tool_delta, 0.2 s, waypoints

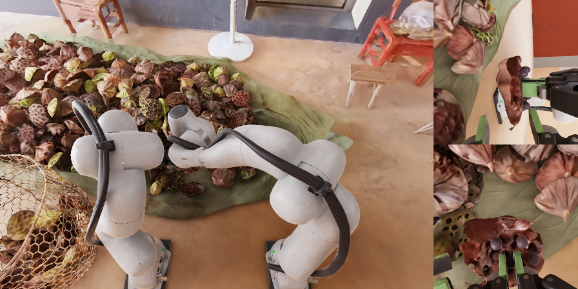R -116 935 507, 5 100 -2, 97 -5 -25, 11. L -197 952 517, 95 26 -17, 26 -97 -2, 49. Camera 1153, -1 84 54, 100 1 0

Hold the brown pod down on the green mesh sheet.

R496487499500500500489 L500497509500500500499
